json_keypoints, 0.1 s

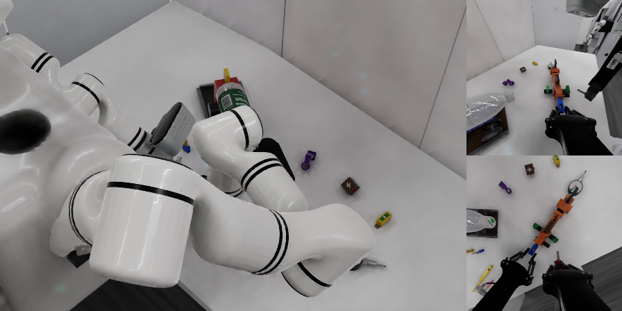R 227 -78 61, 0 12 -99, -44 -89 -10, 11. L 286 -12 38, 31 -64 -71, -90 -44 0, 15. Camera -194 -531 1012, 47 46 -75, 70 -71 0
{"right": {"points": [227.2, -92.0, 180.1, 233.9, -64.0, 62.6, 220.2, -91.8, 59.3]}, "left": {"points": [248.8, 64.4, 122.6, 270.7, -19.5, 37.8, 302.0, -4.2, 37.9]}}

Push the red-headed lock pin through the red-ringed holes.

{"right": {"points": [246.7, -140.7, 183.6, 244.0, -98.3, 71.0, 241.3, -117.4, 65.6]}, "left": {"points": [248.6, 64.3, 122.7, 277.2, -16.3, 38.0, 295.1, -7.5, 38.0]}}
